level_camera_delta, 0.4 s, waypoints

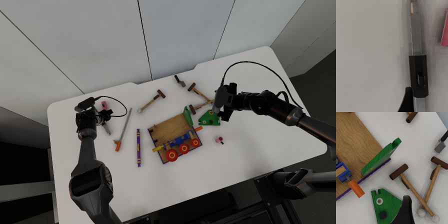R 198 688 267, -44 82 36, 23 -29 93, 72. L -325 854 237, -15 96 24, 85 0 52, 44. Camera 916, 0 95 31, 100 0 0

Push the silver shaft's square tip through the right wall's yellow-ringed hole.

R500500500 L491506494498495498501
